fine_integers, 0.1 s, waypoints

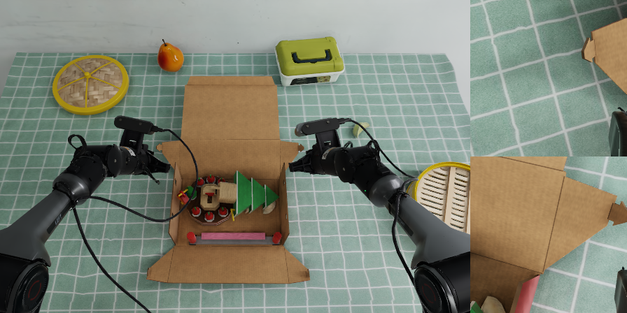R 396 -182 97, 47 18 -86, 26 -96 -6, 0. L 397 192 93, 45 -20 -87, -29 -95 7, 0. Camera 0 -3 851, 47 0 -88, 0 -100 0
39647,-18152,9679,-28959,-3602,-7706,0,39696,19213,9338,28830,-4006,7378,0

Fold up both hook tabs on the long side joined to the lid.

41762,-19165,8577,-29680,-1641,-7639,4,42137,20406,8456,29518,-2040,7634,92
